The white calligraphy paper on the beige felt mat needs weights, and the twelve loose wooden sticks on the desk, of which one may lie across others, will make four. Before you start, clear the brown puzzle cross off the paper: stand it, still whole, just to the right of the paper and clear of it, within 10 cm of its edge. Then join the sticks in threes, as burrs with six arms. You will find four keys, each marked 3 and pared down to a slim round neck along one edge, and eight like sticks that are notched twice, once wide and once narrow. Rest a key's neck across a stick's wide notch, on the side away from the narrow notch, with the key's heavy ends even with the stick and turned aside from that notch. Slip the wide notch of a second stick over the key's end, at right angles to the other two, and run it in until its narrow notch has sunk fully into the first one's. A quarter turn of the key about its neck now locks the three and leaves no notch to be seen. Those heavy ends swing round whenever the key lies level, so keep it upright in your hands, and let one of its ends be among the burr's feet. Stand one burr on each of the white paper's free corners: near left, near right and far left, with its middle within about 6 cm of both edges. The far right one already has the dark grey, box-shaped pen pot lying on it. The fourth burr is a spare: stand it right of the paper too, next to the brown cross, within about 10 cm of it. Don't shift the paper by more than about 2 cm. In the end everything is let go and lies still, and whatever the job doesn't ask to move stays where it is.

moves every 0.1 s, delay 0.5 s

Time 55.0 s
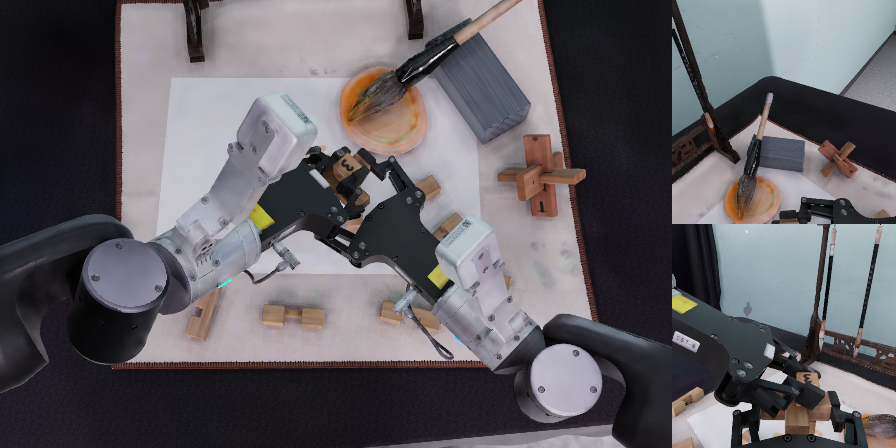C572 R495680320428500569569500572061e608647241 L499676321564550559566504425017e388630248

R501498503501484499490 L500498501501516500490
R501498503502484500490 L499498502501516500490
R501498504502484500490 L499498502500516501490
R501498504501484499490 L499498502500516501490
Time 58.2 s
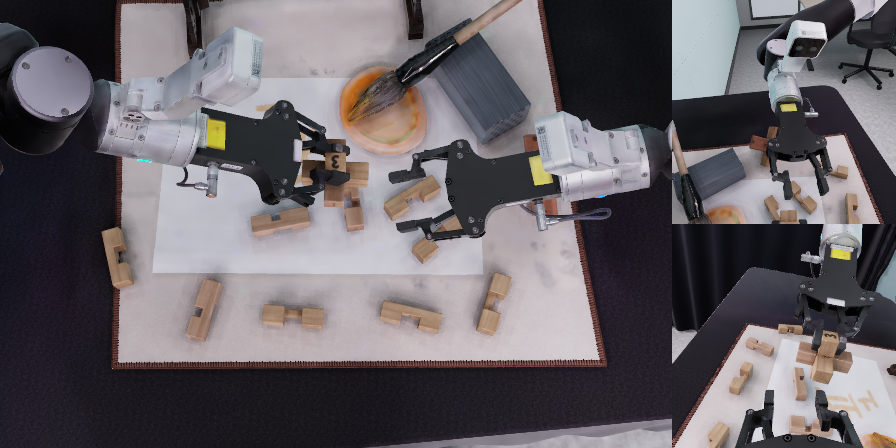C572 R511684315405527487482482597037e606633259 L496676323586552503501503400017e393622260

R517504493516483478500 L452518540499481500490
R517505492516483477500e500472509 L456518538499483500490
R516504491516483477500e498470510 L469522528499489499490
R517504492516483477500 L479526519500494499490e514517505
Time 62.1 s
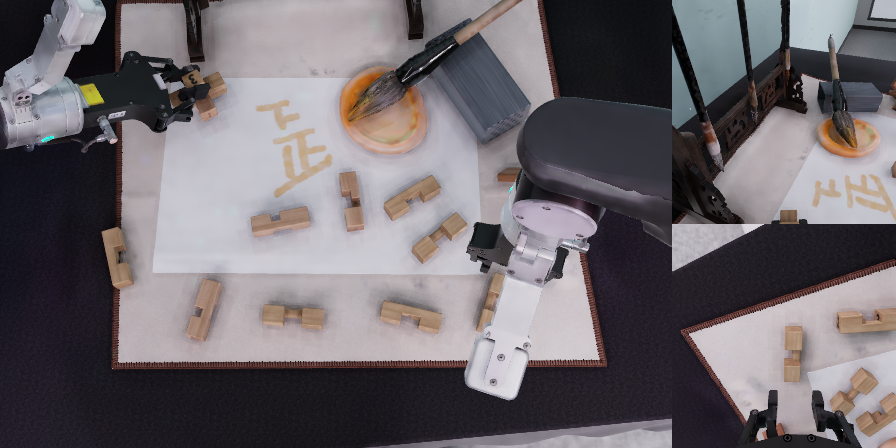C572 R538700304501600499405501532033e603604272 L458701357575550544551500414018e398633258

hold
L494496497
L488492493
L486488484498501504500
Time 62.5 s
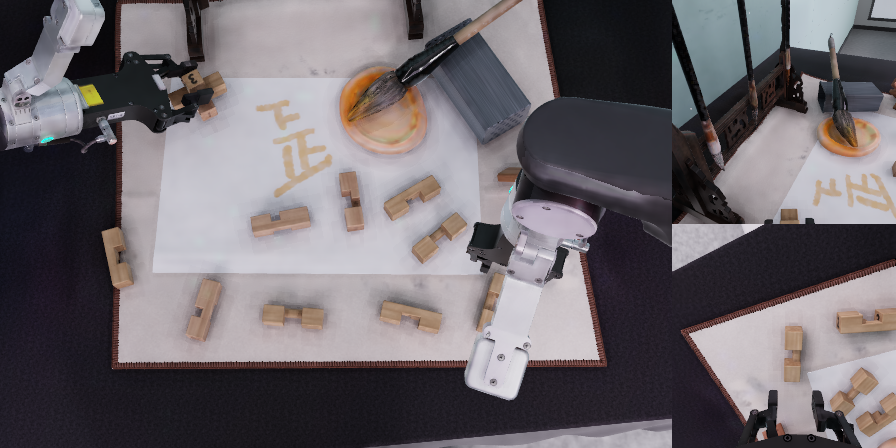C572 R538700304501600499405501532033e603604272 L457701357575550544551500414031e397633258

L488485476496502507500
L500486473494506516500
L511491471492509524500
L523489471492510526500
L524491471491510527500
L526491471490511527500
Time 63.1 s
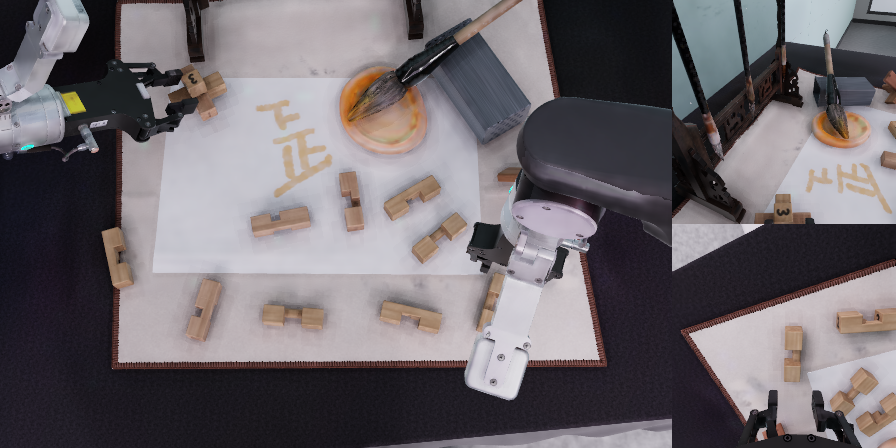C572 R538700304501600499405501532033e603604272 L453699352573554542550500413031e393629255

L528491472490511527500
L527493473491511526500
L526494474492511525500
L523498476493508520500
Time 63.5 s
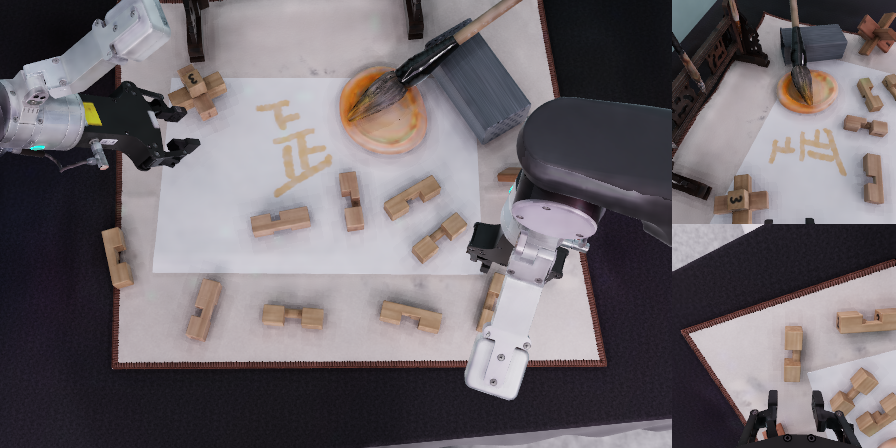C572 R538700304501600499405501532033e603604272 L456697339553581525540503408031e389619256

L521502478495506516500
L512511487498504509500
L507516495499502503500
L500512499
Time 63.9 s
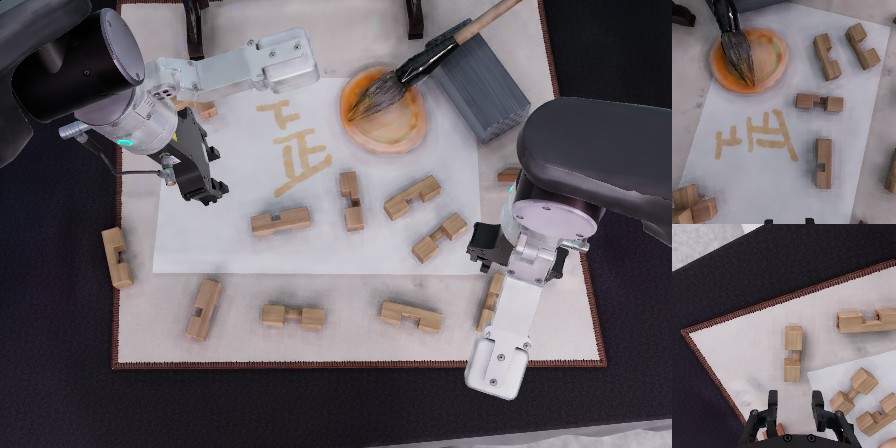C572 R538700304501600499405501532033e603604272 L465696326518598506526501403031e400612268

L501505499
hold
hold
hold
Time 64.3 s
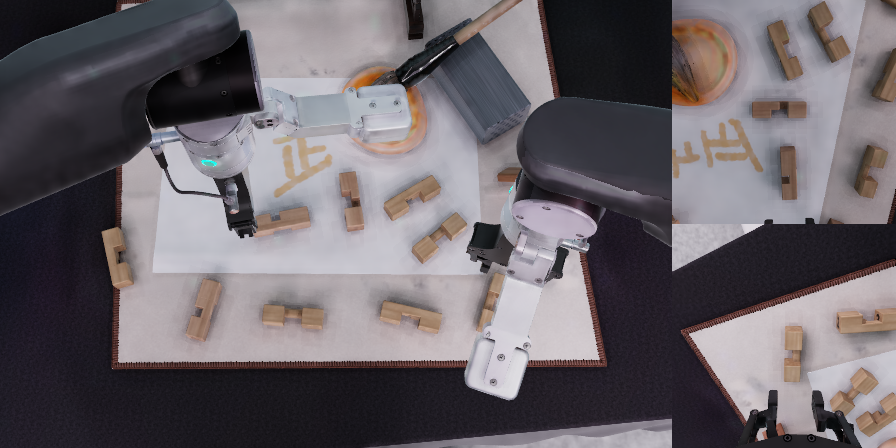C572 R538700304501600499405501532033e603604272 L472698319500600499518499402031e412608277

hold
R501508500501501501500 L500508499500499499500
R501516500 L500516499500498499500
R502521497 L500520497
R501521497e494501505 L500520498
R501518498e493499506 L501517498
R502514500 L501515498
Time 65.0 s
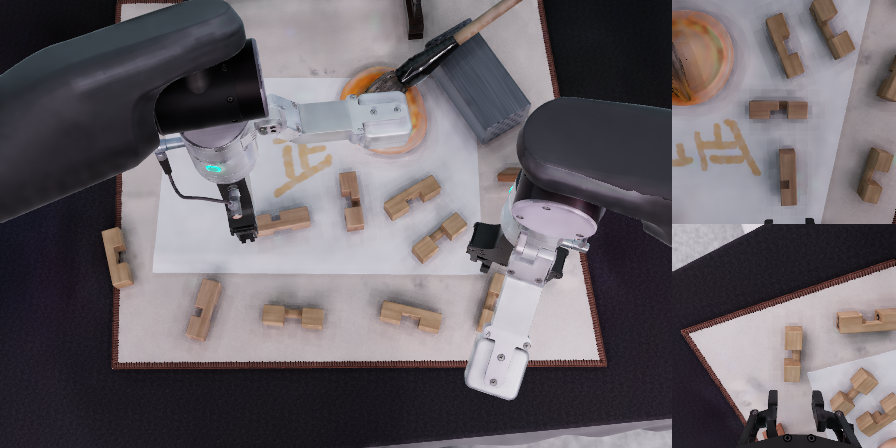C572 R537701304501600500405501532033e603604272 L472701319500600498519499402031e413610277

R501510501 L501510499e504499502
R500509498 L501507499e504496503
R500505498500500500467 L498502502501500501469
R500503498500500500467 L499501501500500501469
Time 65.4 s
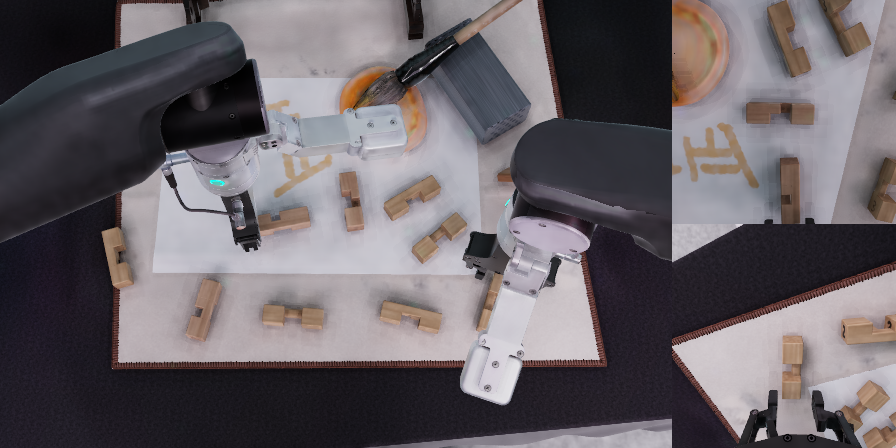C572 R537708304500600500406500533033e601606273 L472708319500600498520498402031e413614276

R501502498500500500480 L500500499500500500481
R501502498500500500484e498496502 L500499499500500500484
R501494498500500500484e500492501 L500491499500499500484
R501486498500500499484 L500484499500499500484
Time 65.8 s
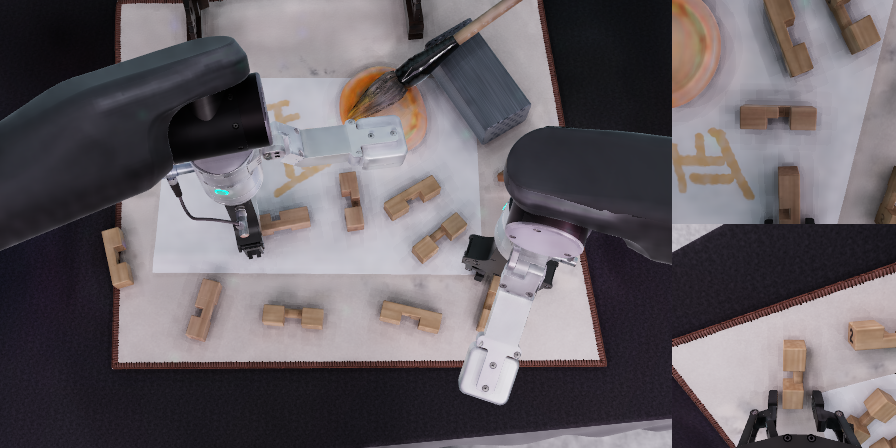C572 R538712304500600500406500533027e600606274 L472712318500600498520498402025e415615277

R497476501499502503490 L502477501505502498490
R494470504498505508490 L502475501511504498490e481485493
R491473508497511516490 L503479499519507497490e472495486
R488478508496516522490 L503483498524510496490
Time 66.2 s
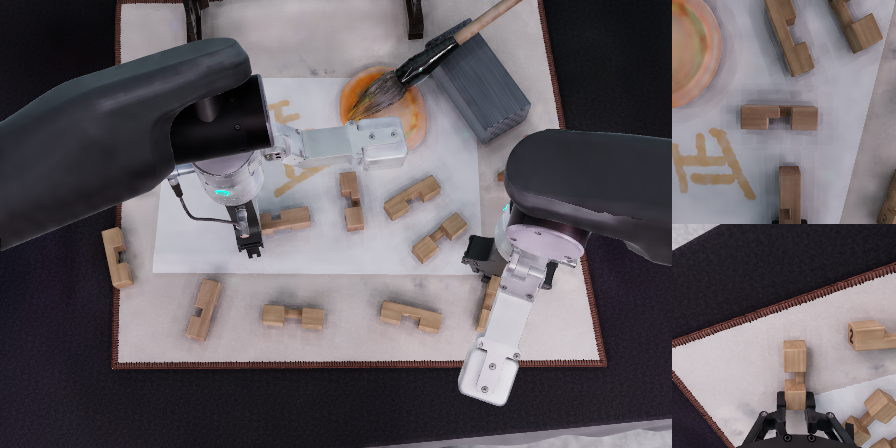C572 R538712304500600501406500533018e600605274 L472712318500600499521499402017e414615277

R489483509495518524490 L505486493527511495490
R489486507494518525490 L506487492529511494490
R488487507494519525490 L507488488528511494490
R488487507493519525490 L506489488528511494490
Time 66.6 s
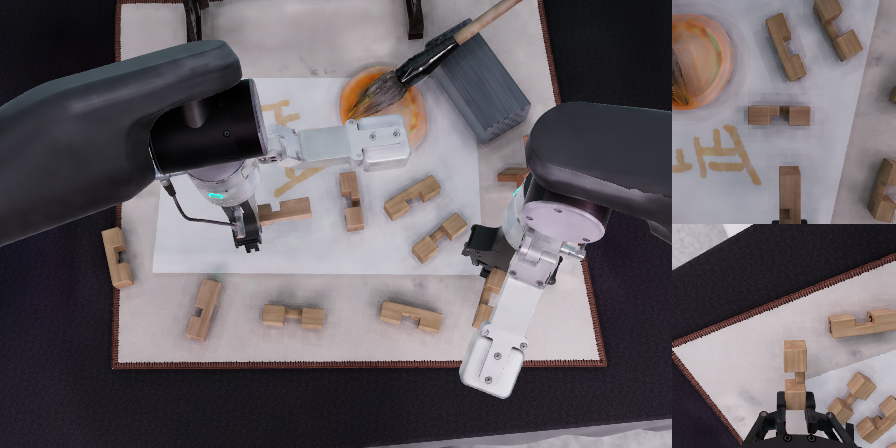C572 R535703304491600498408493539018e604602271 L473703319502599511517511402017e409612274

R487488507493519526490 L507490488529512495490e481511474
R488489508493519526490 L505492487529511495490e486510478
R488490506493518525490 L506492488528511495490
R487490506493518525490 L505493488528511496490
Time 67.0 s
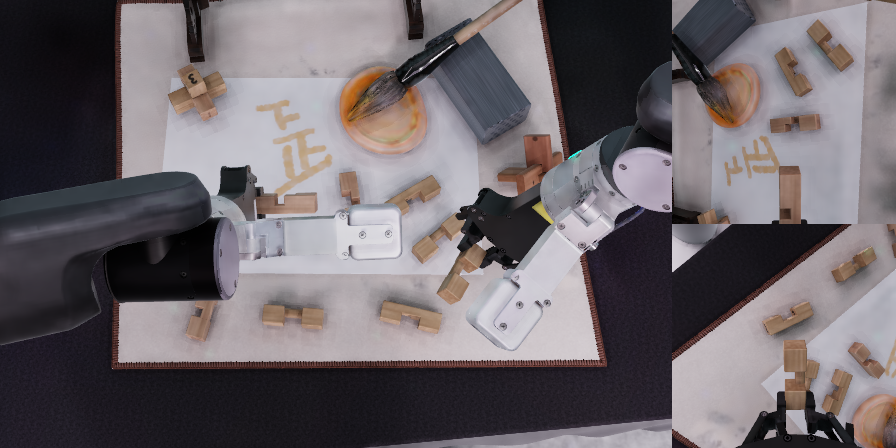C572 R528694307455589497429466561018e613604262 L475696320513585552504552414017e396618264

R487490505493518525490 L504494490528511496490
R487490505493518525490 L504495490528510496490
R486490504493518526490 L508488489523508497490
R485491503492518526490 L514481486517507498490
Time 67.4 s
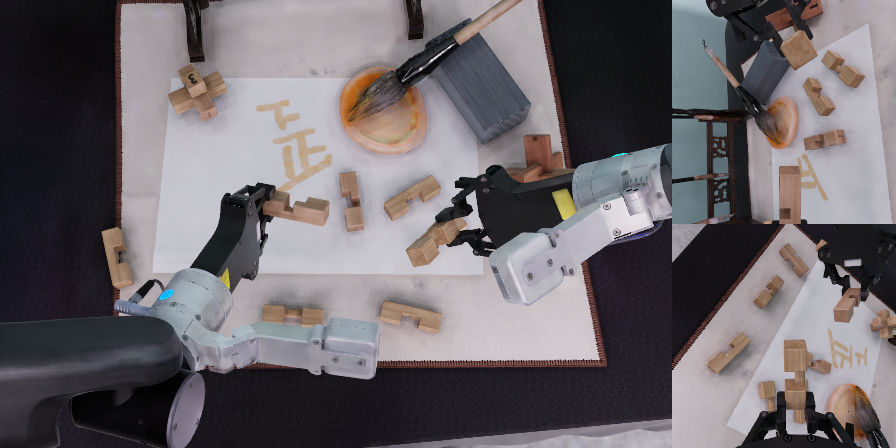C572 R521687312425565507465451580018e618609254 L479688318530550581498585448017e389624254

R484492501492516524490 L517473487509504498490
R484492500494514522490e494526497 L516473488e499500499
R481491497495511517490e493523498 L515474490e499499499
R479491493495508513490 L509481493
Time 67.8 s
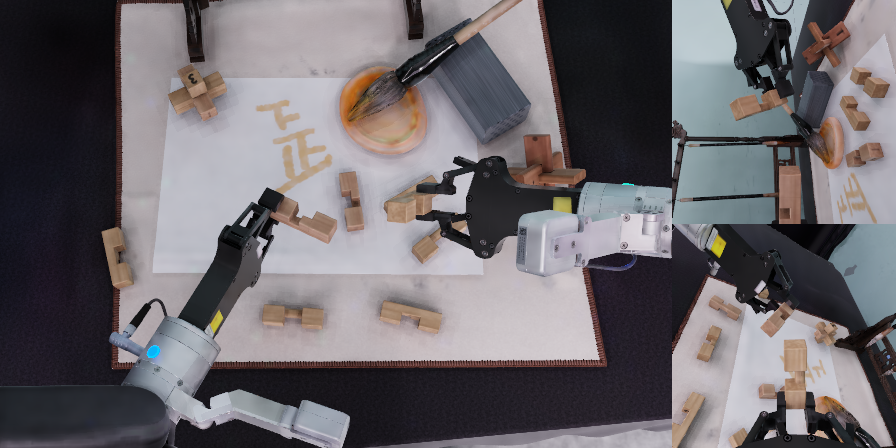C572 R515681316409534526508453588018e619614251 L482682315546510588499599489017e388629249

R483494488498503507490 L504491497
R489499484 L502495499
R495501489
R498501495
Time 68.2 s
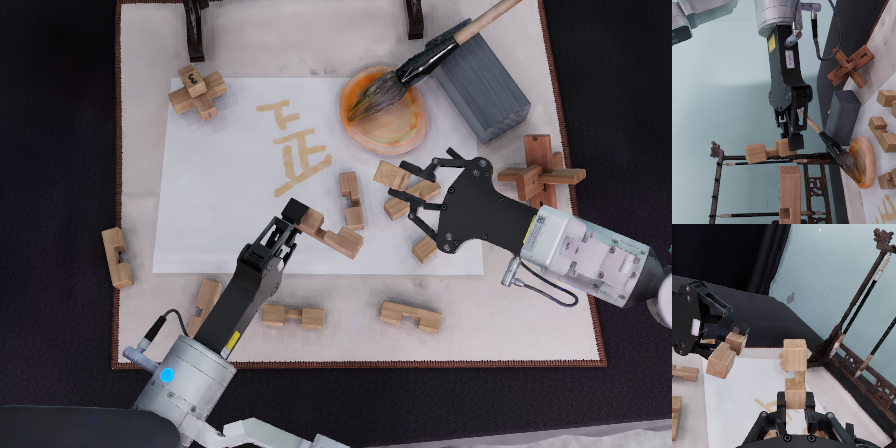C572 R508675319412504548545471585018e617623250 L489671309550499586500600500017e389631250

hold
hold
hold
hold
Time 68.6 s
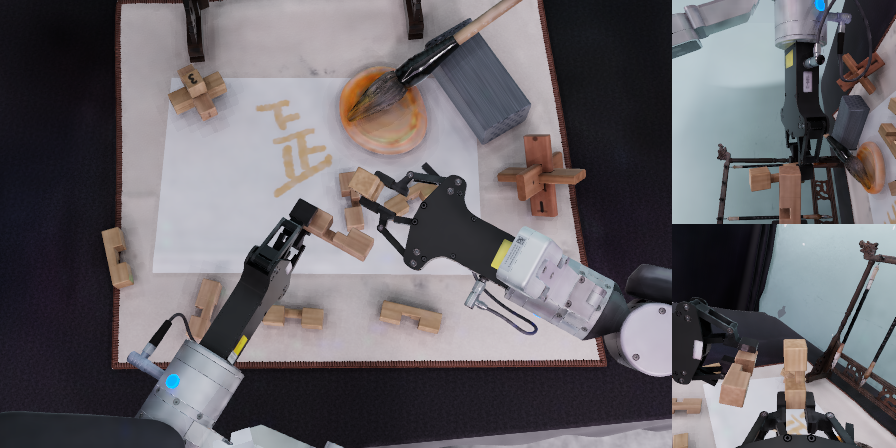C572 R503673315413499550549475584018e616627250 L490669308550499586500600500017e389631250

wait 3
R499501497
R499501494499500500490
R499501495
R499501495499500501490
R498501494498500501490
R498501495
R499501496
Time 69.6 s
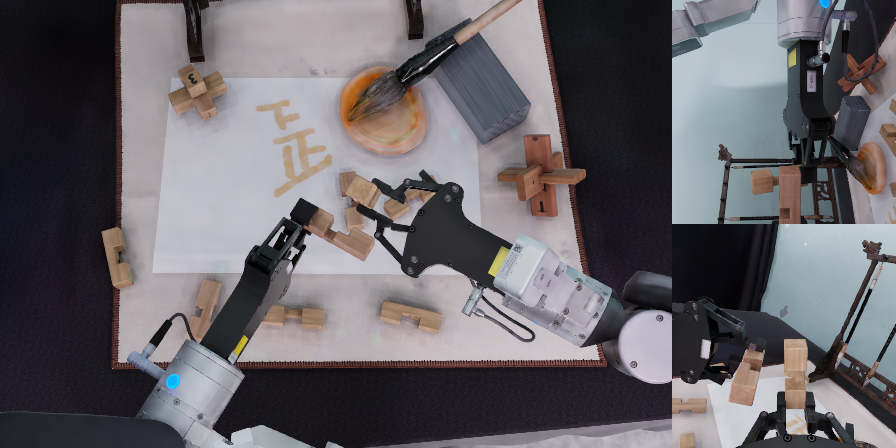C572 R503674313413500550548476584017e616627250 L490669308550499586501600500017e389631250

R499502494499499500490
R499501495
R498500496
R497500495
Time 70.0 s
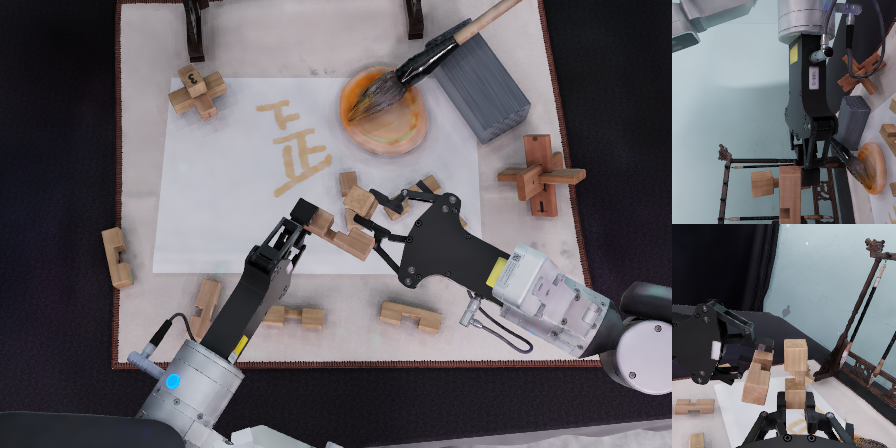C572 R502674311413500550549478585017e616627249 L490669308550499586501600500017e389631250

R497501495
R498501497
R499502498
R499503499
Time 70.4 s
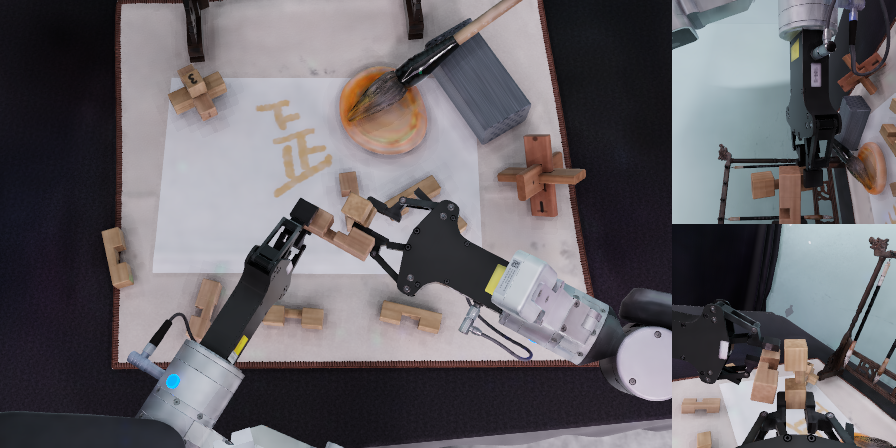C572 R502674309413500549548478585018e616627249 L490669308550499586501600500017e389631250

R499504499499500501490
R499504499
R498504498495500504490
R498503498492500506490
